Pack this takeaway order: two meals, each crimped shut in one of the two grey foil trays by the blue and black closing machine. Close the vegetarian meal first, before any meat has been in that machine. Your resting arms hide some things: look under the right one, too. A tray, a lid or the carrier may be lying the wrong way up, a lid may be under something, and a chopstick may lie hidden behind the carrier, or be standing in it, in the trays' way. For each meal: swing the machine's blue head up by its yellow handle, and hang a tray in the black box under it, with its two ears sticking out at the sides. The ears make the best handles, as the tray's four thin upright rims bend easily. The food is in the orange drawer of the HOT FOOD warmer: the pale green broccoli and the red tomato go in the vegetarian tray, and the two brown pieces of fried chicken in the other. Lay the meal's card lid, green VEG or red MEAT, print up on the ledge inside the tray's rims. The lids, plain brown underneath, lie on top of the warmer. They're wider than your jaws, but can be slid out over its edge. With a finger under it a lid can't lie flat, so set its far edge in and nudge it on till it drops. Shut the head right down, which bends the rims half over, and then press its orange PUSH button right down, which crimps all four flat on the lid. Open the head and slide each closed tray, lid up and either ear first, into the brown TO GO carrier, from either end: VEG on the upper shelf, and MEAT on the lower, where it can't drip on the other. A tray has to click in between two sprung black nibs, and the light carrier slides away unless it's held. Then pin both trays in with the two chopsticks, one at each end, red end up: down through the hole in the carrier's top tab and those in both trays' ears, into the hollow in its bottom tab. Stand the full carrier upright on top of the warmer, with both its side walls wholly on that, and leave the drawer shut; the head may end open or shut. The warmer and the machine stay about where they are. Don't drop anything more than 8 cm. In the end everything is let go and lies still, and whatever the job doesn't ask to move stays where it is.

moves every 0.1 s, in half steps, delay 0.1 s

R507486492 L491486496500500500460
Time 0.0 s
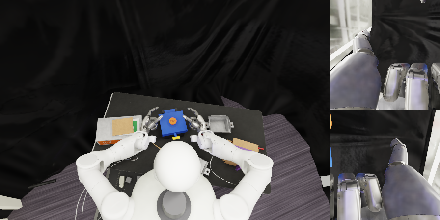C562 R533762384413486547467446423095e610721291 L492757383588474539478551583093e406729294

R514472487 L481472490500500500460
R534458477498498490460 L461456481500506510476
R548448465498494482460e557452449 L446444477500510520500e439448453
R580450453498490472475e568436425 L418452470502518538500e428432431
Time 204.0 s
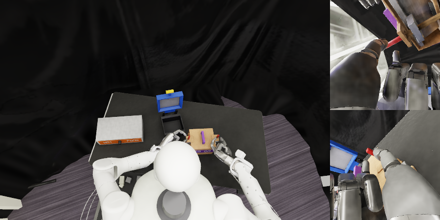C562 R582769342504501600600507496022e615736220 L529771348600504503497500600027e418744293

R529492451499514494500 L461492498521514520506e463468498
R548484474496522493500e475490450 L475486497528520527500e469460507
R570484494501530485500e469506461 L496478499534524536500
R589486506504536481500 L514474497537528541500
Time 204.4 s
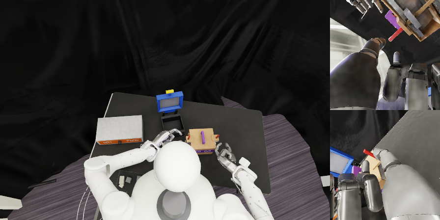C562 R590766336516500599599501484022e612732210 L523768347598520493510485598031e412737294

R592490489518532478500 L528472496539528541500
R588496469532522475500 L536472497541530540500
R561500471527514480500 L542474495542530542500
R535500480518510486500 L544476495542530542500
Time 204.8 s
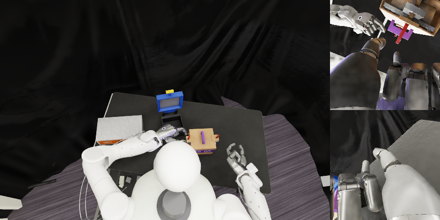C562 R608764332534481592593490464022e607734205 L530763346583553483539465585031e413724303

R516500490509506494500 L548478494540530543500
R504502497 L548482496540530543500
L550484496542530542500
L552486495540530545500
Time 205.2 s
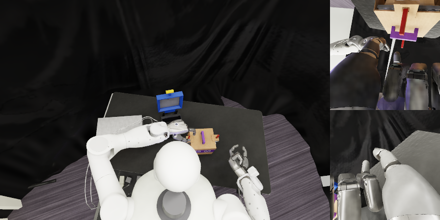C562 R611765331536475590591489460022e605735204 L540759345558580487569460561031e423710312

L554488495540532545500
L554490493540532543500
L550498496540530543500
L551502500540532543500
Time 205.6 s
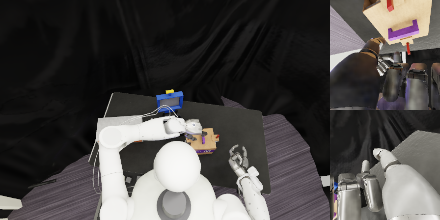C562 R611765331536475590591488460022e605735204 L552757344523597507593476529031e443695318

L544516503537530539500
L534528505534526536500
L520534510524518526500
L510536510516514517500
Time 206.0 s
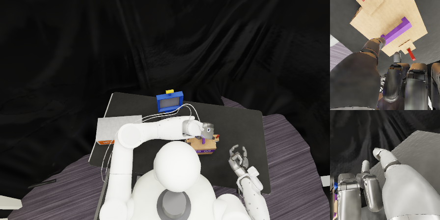C562 R611765331536475590591488460022e605735204 L559761346503596526599495509031e460688318

L503522505508508509500
L502506502e502514502
Le496512503
hold
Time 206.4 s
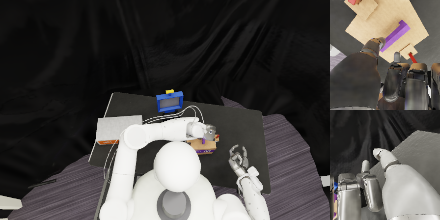C562 R611765331536475590591488460022e605735204 L560765347499595531600500504031e465690318

hold
hold
L499516506
L498532511
L500538510
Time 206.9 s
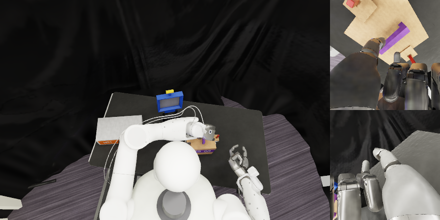C562 R611765331536475590591488460022e605735204 L559768348499595531600500504031e465692318

L500534510
L501520504500498500467e498526502
L500504502500498500467e495518503
L498500500500500500493
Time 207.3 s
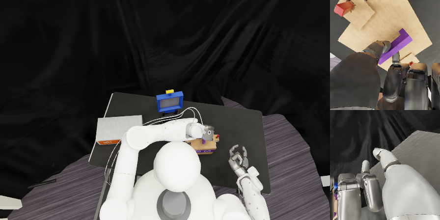C562 R611765331536475590591488460022e605735204 L560772349499595531600500504010e466696319

L498500500500500500493
L500500500500500500493
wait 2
L500488500
L500476500
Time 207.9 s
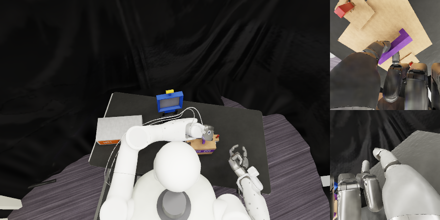C562 R611765331536475590591488460022e605735204 L559771349498595531600500504010e465695319

L500454500
L500440500
L500432502
L500430502e487476499
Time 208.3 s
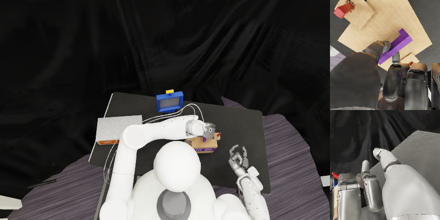C562 R611765331536475590591488460022e605735204 L559762349498595531600500504010e463691318

L482428504500486500493e469474500
L462430506500472500493
L431440512498464498493
L405450516496460499493
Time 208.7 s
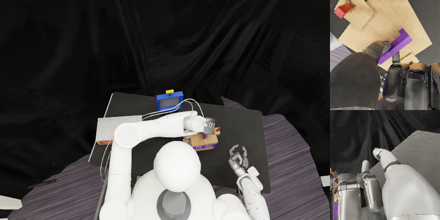C562 R611765331536475590591488460022e605735204 L553747349494595529598501518010e455685318

L394462520496460499493
L394470520495462497493
L390478521496462499493
L390480521496464499493
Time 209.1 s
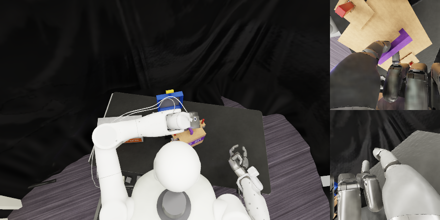C562 R611765331536475590591488460022e605735204 L531740353487596523589501545010e436682315

L390484523498464498493
L389486525500464500493
L389486525500466500493e430488459
L391488525500468500493e436486456
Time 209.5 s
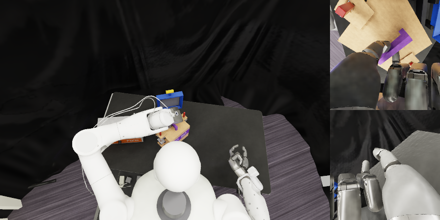C562 R611765331536475590591488460022e605735204 L507737357482597517574503567010e419683309

L391488525500468502493
L391490525500468502493
L391492527502468502493
L389494527502468502493
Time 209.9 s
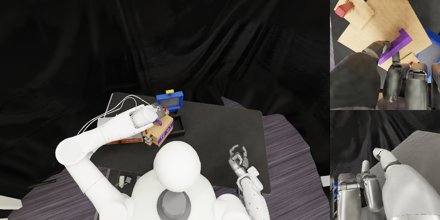C562 R611765331536475590591488460022e605735204 L484735362477597512556503583010e407682299

L391492525502468502493e460492455
L391492525503468504493e466488456
L391490527505468503493
L389496525505468503493
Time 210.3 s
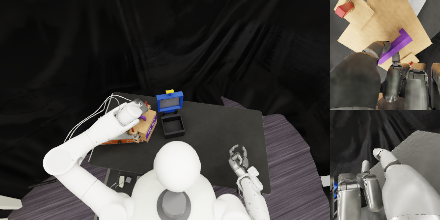C562 R611765331536475590591488460022e605735204 L460734368473596507535503594010e398682290

L389500525503468504493
L390504523502466502493
L400520521504464501493e485502479
L408534519502464502493e493500487
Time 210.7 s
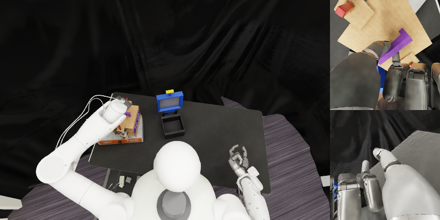C562 R611765331536475590591488460022e605735204 L437735373470595502511501599010e393684284

L444536514502474502493
L475540505500482502493
L492524502500492500493
L498506502
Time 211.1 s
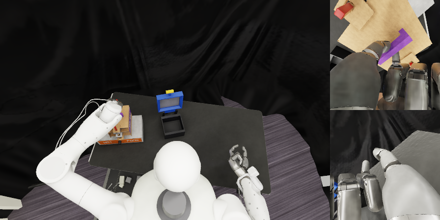C562 R611765331536475590591488460022e605735204 L427743375469595497493501600010e393685284

hold
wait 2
L501514506
L504528509
L501528506
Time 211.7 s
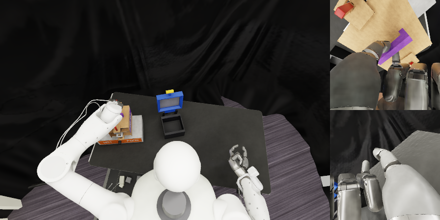C562 R611765331536475590591488460022e605735204 L427745376469595497493500600010e393686284

L500522502
L500512502500500500527
L500502502500500500527
L500500500500500500519
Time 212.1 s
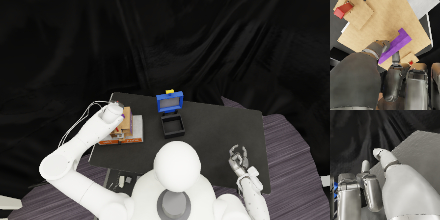C562 R611765331536475590591488460022e605735204 L427749376469595497493501600021e393687285

hold
hold
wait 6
L506480501
L513462501
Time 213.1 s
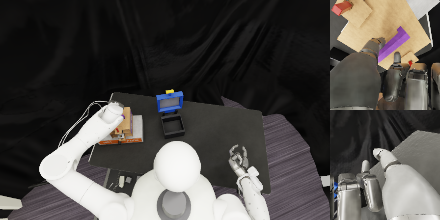C562 R611765331536475590591488460022e605735204 L427748376469595497493501600031e393687285

L508456500
L502458498
L474456491
L448454484e484482462
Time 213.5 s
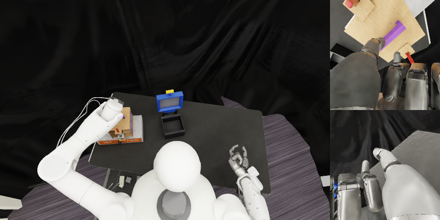C562 R611765331536475590591488460022e605735204 L427739376469595497493500600031e393684284

L448462484e486482464
L459468490
L478486494
L493496497
